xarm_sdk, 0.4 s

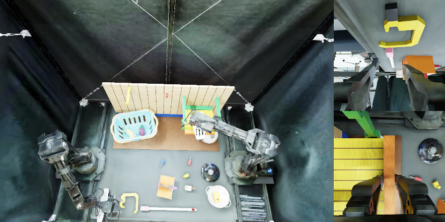R 158 -197 206, -1 -34 -94, -100 -1 1, 20. L -230 230 91, -7 -74 -66, 100 -9 0, 44. Camera -216 12 1228, 44 -1 -90, 2 -100 2
right.set_servo_cartesian([157.8, -197.3, 205.6, 179.4, -20.0, -89.5])
right.set_gripper_position(263)
left.set_servo_cartesian([-229.8, 229.9, 91.5, 180.0, 48.3, 85.0])
left.set_gripper_position(585)

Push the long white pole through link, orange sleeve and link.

right.set_servo_cartesian([175.1, -195.4, 207.4, 179.9, -19.2, -89.9])
right.set_gripper_position(0)
left.set_servo_cartesian([-230.0, 230.0, 91.4, 179.9, 48.3, 84.9])
left.set_gripper_position(590)
